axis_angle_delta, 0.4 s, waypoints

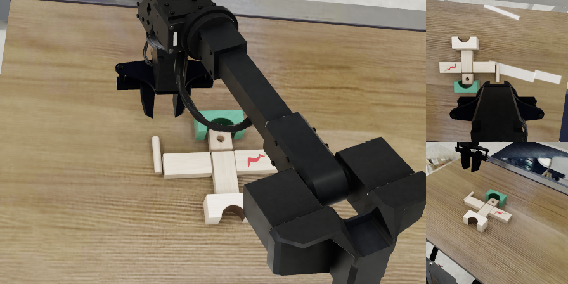R 321 131 105, -23 -2 -97, -7 100 0, 24. Camera 0 185 710, 41 -16 -90, -4 -99 15

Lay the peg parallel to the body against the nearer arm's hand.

position: -0.2 0.1 0.6; rotation: 0.11 -0.99 0.03 14.2; gripper: 2.5
